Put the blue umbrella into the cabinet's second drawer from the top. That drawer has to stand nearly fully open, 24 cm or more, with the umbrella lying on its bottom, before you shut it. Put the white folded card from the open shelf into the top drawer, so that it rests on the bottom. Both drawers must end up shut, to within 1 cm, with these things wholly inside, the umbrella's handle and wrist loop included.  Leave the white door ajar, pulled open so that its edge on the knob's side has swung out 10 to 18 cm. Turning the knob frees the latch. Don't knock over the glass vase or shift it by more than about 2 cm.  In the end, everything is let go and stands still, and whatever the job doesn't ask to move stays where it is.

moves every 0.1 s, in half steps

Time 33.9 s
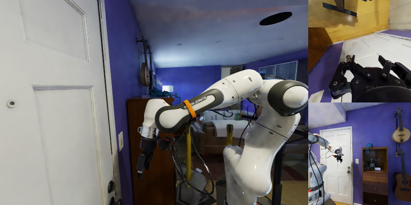C508 R486604380479596480474475407087e614514373

R490518513494500503500
R482538528487500506500
R465570550476500513500
R452596566467500518500
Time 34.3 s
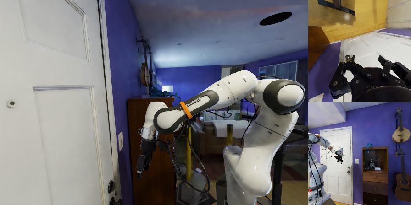C508 R483609384475593474475468409087e610513375

R443612577463500521500
R438620582461500521500
R434622584463502521500
R427618585465502521500
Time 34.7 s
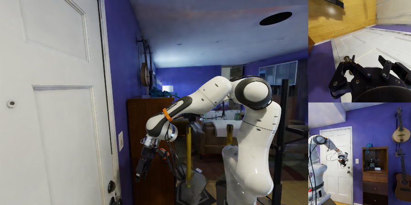C508 R478626395465582455478446419087e594512383

R419616586464500523500
R415614585464498523500
R415616589464498523500
R414618595462498523500
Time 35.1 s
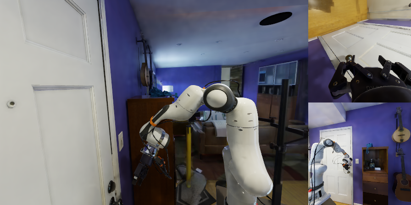C508 R470642406456568441483429431087e569518391

R416622597462498525500
R418624597462498525500
R418626597462498525500
R418624594462498525500
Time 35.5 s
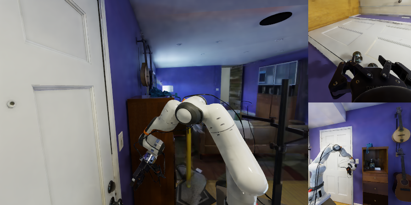C508 R461659419449550430491416446087e546534404

R434590567473498520500
R450554541484498514500
R463518519491498509500
R469490506495498507500
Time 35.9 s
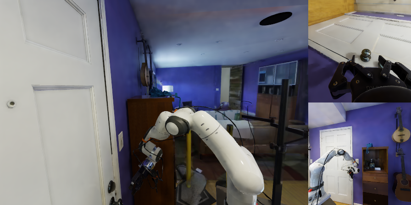C508 R457670425447541426495411454087e537549414

R473480502497498506500
R481480503
R489488505
R497494504
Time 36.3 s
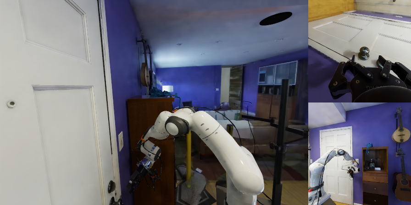C508 R454668425447540425498411454087e537550414

hold
hold
hold
hold
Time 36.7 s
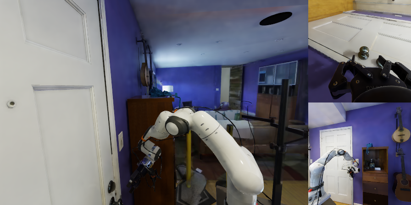C508 R454667426446539425498411455087e537550414

R500504498
R500504498
hold
hold
hold
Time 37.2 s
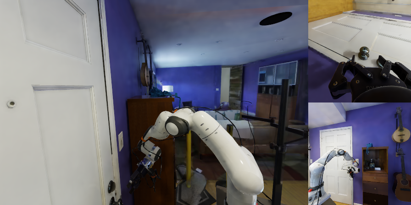C508 R454668426446539425497411455087e537550414

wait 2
R485510480502500500492
R469522459502500500492
R456534439502500500494
R448548426
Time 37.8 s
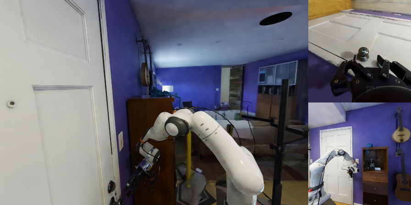C508 R450669420445537425498410457079e535551413

R444554423
R444554423506498499500
R460542452508498499500
R477528479508500501500
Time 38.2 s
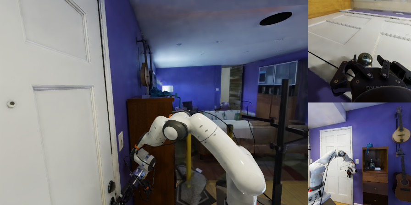C508 R443675408446537424497410457079e531554410

R490516501508500501460
R496510512506500501460
R498508512506500501460
R499508510506500501460
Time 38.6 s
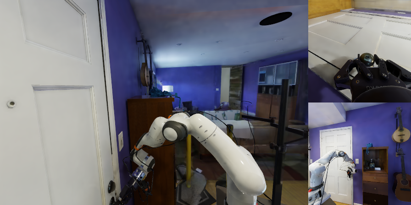C508 R442677409446539425496410456054e531555410

R497502504504498503460
R498500502504498503460
R498500502504498503460
R498500502504498503460
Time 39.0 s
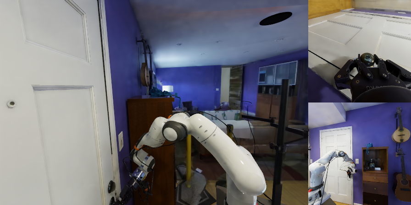C508 R442677409446539425496410456053e531555409

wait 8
R498502502520498501490
R497504504536498501490
R497506506551498499490
R499508506561500496490
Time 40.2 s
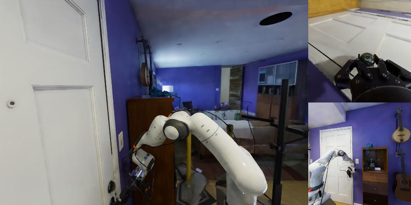C508 R442677409446548430497417445053e532551406

R499508508563500497490
R499506508563502497490
R499506508561502496490
R499504508559502498490
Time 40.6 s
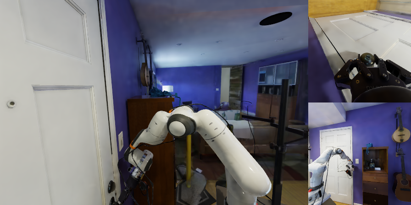C508 R442678410448568448497437422053e534543396

R499504508559502498490
R499502508557502498490
R499502508557502498490
R499500508555502500490
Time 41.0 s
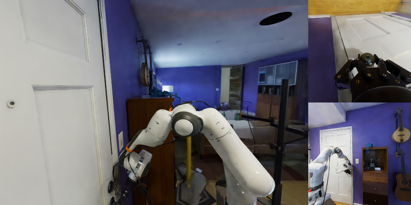C508 R442679411449581470496463407053e535539387

R499500508555502500490
R499500508555502500490
R497498506538502499490
R497498504520502499490
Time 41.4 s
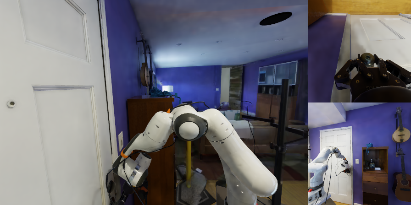C508 R442679412450586491496488401053e534539380

R508498499506504501490
R516498498
R529498496502506500490
R543498496500508500490
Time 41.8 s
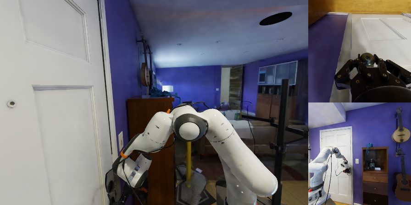C508 R442679412449586493495489401053e534539379

R557498494500510498490
R572498492501510496490
R587498486480512497490
R598496481462512499490
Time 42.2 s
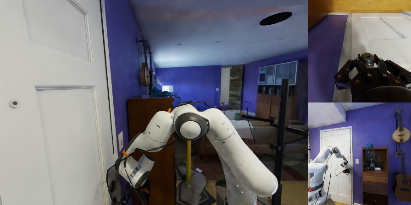C508 R446679412447585493493487401053e536538380

R604496478443512500490
R607494475435512501490
R609494473431512500490
R607494473433510501490
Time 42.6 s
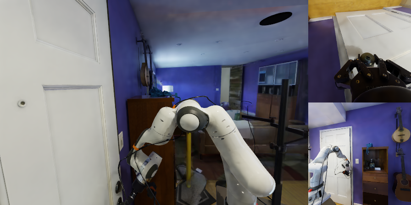C508 R454679409443576471490458410053e540534388

R603494472433508501490
R599492473433508503490
R592492475435506503490
R586492476435504505490
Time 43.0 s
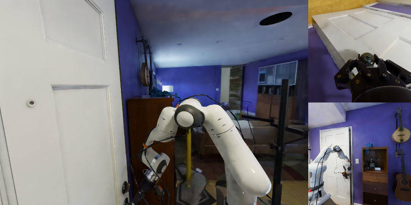C508 R464678407438561451488430429053e542535397

R576492478435502505490
R566492479434500507490
R551494485453498503490
R538496489471496502490
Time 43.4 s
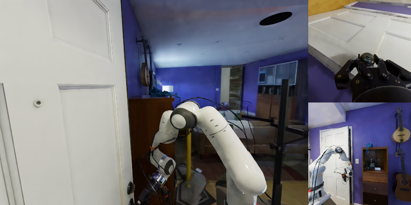C508 R471677404434541438491413452053e541539406

R525498493486496498490
R517500496494496497490
R515500496496496497490
R515500496496496497490
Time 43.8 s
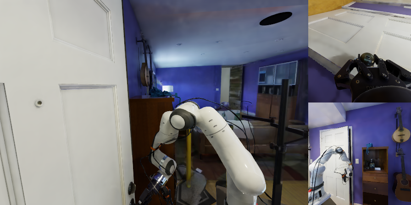C508 R471677404434539436491412454053e541540407

R515500496496496497490
R514500498
R514500498
R510500497
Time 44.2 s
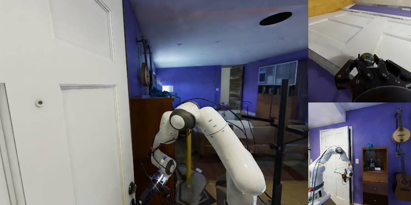C508 R472677404435539435492411455053e541541408

R508500499
R506500499
R506500501
R504500501
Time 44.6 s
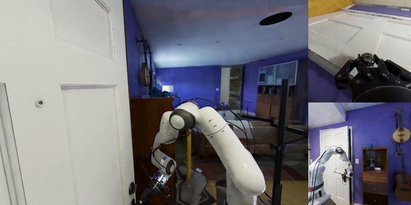C508 R473677404435539434492411455053e541541408

R504500501500502498523
R504500501500502498523
R504500501500502498523
R500498500500502500515
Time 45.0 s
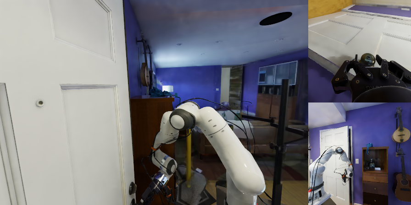C508 R474677404435539435490411456073e541541408

R493496495500500500506
R491494495
R489494492
R489494492
R491496495
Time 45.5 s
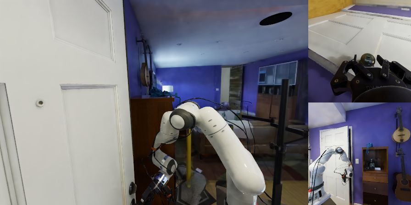C508 R474677404435539435491411456076e541541408

R492496497
R494498501
R495500503
R519490525
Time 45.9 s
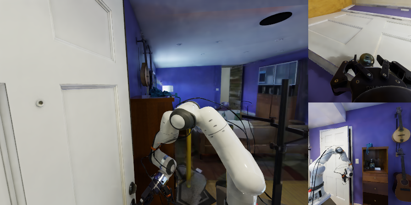C508 R473676404435539434491411456076e542540408

R540478544
R572466575504500499500
R598454595504500501500
R613452603510502503500
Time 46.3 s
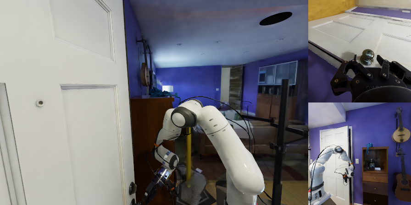C508 R482674414436543436490413452076e545538410

R621458600514502504500
R624468594520500505500
R623476586523498505500
R622482584527496506500
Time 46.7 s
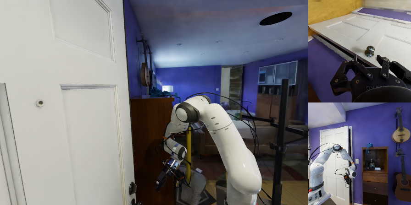C508 R499670431436549441489418444076e554533414

R621486586529496506500
R621490588531496506500
R621490590532496504500
R620490592532496504500
